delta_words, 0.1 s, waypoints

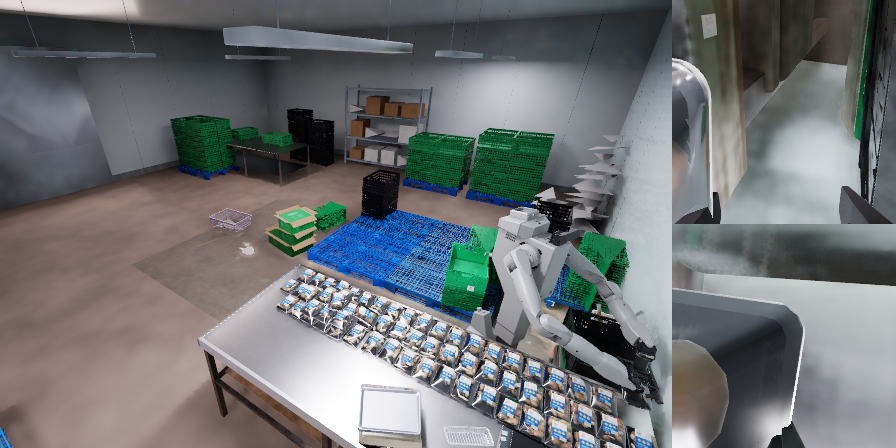R 1604 1628 1066, 49 87 -4, -43 21 -88, 0. L 1726 1639 1228, -13 96 -23, 51 26 82, 53. Base. Camera 1727, 0 45 89, 100 0 0

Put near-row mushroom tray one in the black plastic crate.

R right 20 down 10 away 30 tipaway 1 tipright 1 L right 20 away 30 cw 1 tipleft 1 open 1 B500500499
